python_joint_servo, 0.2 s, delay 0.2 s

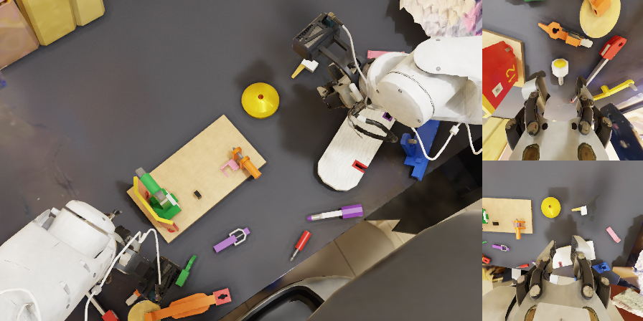R joints 22 -15 -28 -124 4 39 43, 421 -280 177, 50 8 -86, 17 -99 0, 29. L joints -31 -76 66 -94 76 -29 11, 396 185 60, -1 -1 -100, -43 90 0, 52. Camera 208 46 1001, 22 -15 -96, -56 -83 0
right.servo_j([0.386, -0.261, -0.486, -2.160, 0.073, 0.675, 0.757])
right.gripper.move(0.029)
left.servo_j([-0.534, -1.331, 1.153, -1.638, 1.335, -0.514, 0.199])
left.gripper.move(0.052)

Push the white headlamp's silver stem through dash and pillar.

left.servo_j([-0.555, -1.333, 1.134, -1.730, 1.278, -0.515, 0.035])
left.gripper.move(0.053)
